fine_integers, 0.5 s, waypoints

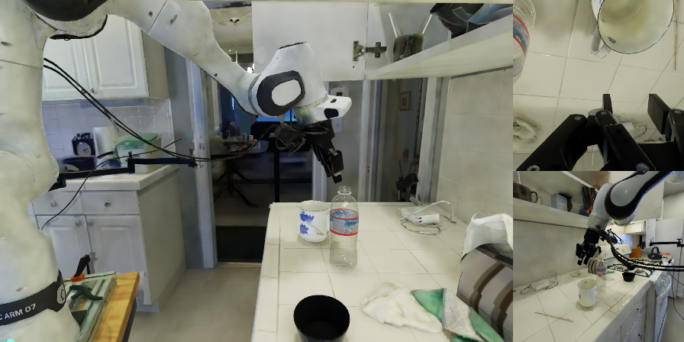R 684 118 191, 38 12 -92, 4 99 15, 42. Camera 322 -535 371, 22 95 -22, 97 -23 -4
68360,11812,19050,1008,27424,1891,4186

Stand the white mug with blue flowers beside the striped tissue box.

61833,11285,11693,6324,27547,814,4179
